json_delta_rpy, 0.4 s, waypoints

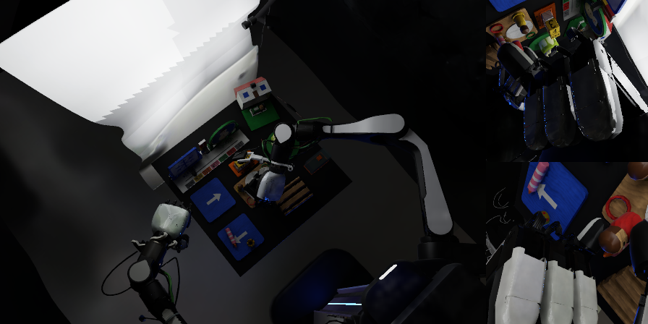R 412 23 70, 4 4 -100, 63 -77 -1, 18, tips 41 93 66, 43 49 71, 23 74 5, 38 72 -9, 49 71 -26. L 440 271 160, -48 -39 -78, 63 -78 1, 17, tips 34 -94 73, 35 -50 74, 17 -76 7, 31 -76 -4, 42 -79 -24. Camera 215 248 1392, 21 -19 -96, -68 -74 0

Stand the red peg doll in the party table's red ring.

{"right": {"position": {"x": -13.4, "y": 23.5, "z": -15.5}, "rotation": {"roll": -1.5, "pitch": 1.7, "yaw": 8.6}, "grip": 0.00, "thumb": {"thumb_x": 0.0, "thumb_y": -0.1, "thumb_z": 0.0}}, "left": {"position": {"x": -0.2, "y": -0.2, "z": -0.3}, "rotation": {"roll": 0.1, "pitch": 0.0, "yaw": -0.1}, "grip": 0.23, "thumb": {"thumb_x": 0.1, "thumb_y": 0.7, "thumb_z": -0.2}, "index": {"index_x": 0.0, "index_y": -0.2, "index_z": -0.1}, "middle": {"middle_x": 0.0, "middle_y": 0.0, "middle_z": -0.1}}}
